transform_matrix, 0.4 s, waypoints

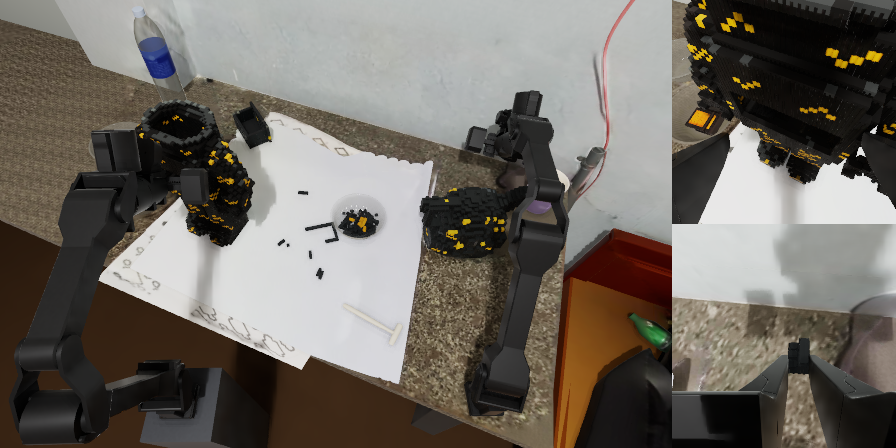R 603 -444 119, 60 -10 -80, -26 -96 -7, 10. L 355 316 290, 77 1 -64, 1 -100 -1, 86. Camera -133 -1 861, 56 -1 -83, -1 -100 1
right matrix: 0.760 -0.260 0.595 0.603 -0.250 -0.963 -0.102 -0.444 0.600 -0.071 -0.797 0.119; gripper: 0.010
left matrix: 0.639 0.005 0.769 0.355 -0.007 -1.000 0.013 0.316 0.769 -0.014 -0.639 0.290; gripper: 0.086

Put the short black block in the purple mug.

right matrix: 0.702 -0.529 0.477 0.522 -0.483 -0.846 -0.228 -0.582 0.524 -0.071 -0.849 0.140; gripper: 0.003
left matrix: 0.638 0.006 0.770 0.355 -0.006 -1.000 0.013 0.316 0.770 -0.013 -0.638 0.290
